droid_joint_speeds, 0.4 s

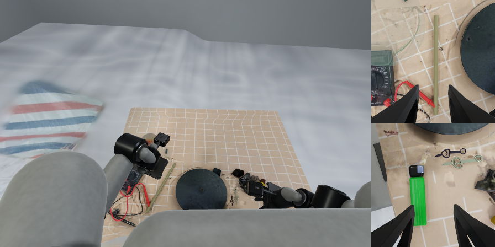R joints 30 77 -11 -135 -2 25 -37, 295 -195 67, 11 41 -91, 97 -25 0, 45. L joints 14 35 -11 -136 24 85 2, 401 163 140, 29 -14 -95, -43 -90 0, 33. Torso joints 560. Base. Camera 63 61 738, 69 0 -73, -1 -100 0

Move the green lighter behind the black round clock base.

[-0.05, 0.03, -0.21, 0.01, -0.07, -0.04, 0.07, 0.49, 0.00, 0.00, 0.00, 0.00, 0.01, 0.00, 0.01, 0.63, 0.000, 0.000, 0.000, 0.000]
